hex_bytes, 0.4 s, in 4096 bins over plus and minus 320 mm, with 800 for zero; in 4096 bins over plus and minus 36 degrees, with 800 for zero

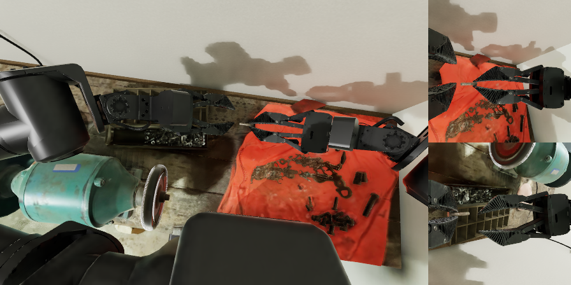R 97 473 138, -81 52 27, 15 -26 95, 7. L 39 463 159, 83 55 13, -5 30 -95, 29. Camera 727, 0 98 20, 100 0 0

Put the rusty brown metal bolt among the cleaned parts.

800800800800800800FFF8458428327CB8427CFB42
